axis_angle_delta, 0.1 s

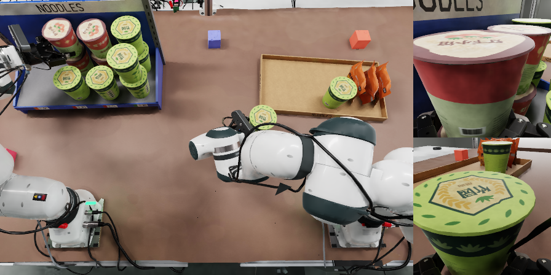R 332 -195 27, 46 -76 -46, -86 -52 0, 79. L 600 561 213, 52 -79 -31, -84 -55 0, 78. Camera -91 13 1034, 35 1 -94, 0 -100 -1

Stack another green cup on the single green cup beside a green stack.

right gripper: 3.9
left position: -0.2 -0.1 0.0; rotation: -0.15 -0.53 0.84 0.4; gripper: 3.8
